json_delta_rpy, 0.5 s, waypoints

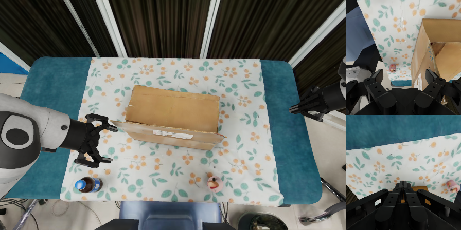R 520 -426 244, 5 37 -93, -99 14 0, 1. L 367 180 277, -2 -57 -82, 100 -3 0, 85. Camera 256 -13 839, 36 2 -93, 4 -100 -1

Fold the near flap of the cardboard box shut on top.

{"right": {"position": {"x": 0.0, "y": 0.0, "z": 0.1}, "grip": 0.00}, "left": {"position": {"x": 59.4, "y": -10.0, "z": 8.0}, "rotation": {"roll": 0.0, "pitch": 0.3, "yaw": -0.2}}}
